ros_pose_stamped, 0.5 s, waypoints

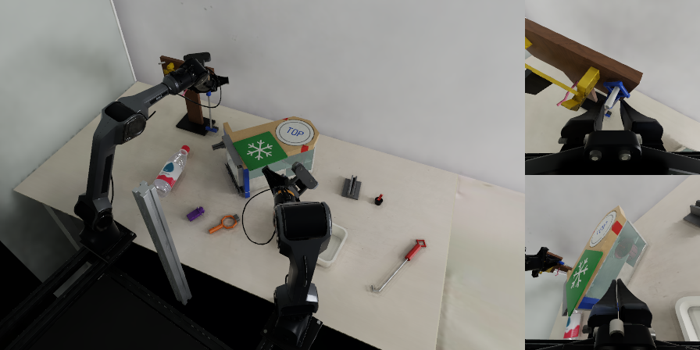R 342 -124 145, 83 38 -41, -2 -72 -70, 0. L 561 249 222, 64 26 -73, 46 -88 9, 25. Camera -352 -370 993, 60 27 -75, 41 -91 0
right_pose: {position: {x: 0.3424, y: -0.1242, z: 0.1450}, orientation: {x: -0.820, y: 0.186, z: -0.432, w: 0.327}}
right_gripper: {position: 0.0000}
left_pose: {position: {x: 0.5606, y: 0.2493, z: 0.2219}, orientation: {x: -0.899, y: -0.238, z: -0.365, w: 0.046}}
left_gripper: {position: 0.0249}

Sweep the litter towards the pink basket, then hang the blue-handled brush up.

right_pose: {position: {x: 0.3425, y: -0.1239, z: 0.1452}, orientation: {x: -0.820, y: 0.185, z: -0.431, w: 0.328}}
left_pose: {position: {x: 0.5613, y: 0.2515, z: 0.2275}, orientation: {x: -0.896, y: -0.237, z: -0.374, w: 0.045}}
left_gripper: {position: 0.0246}
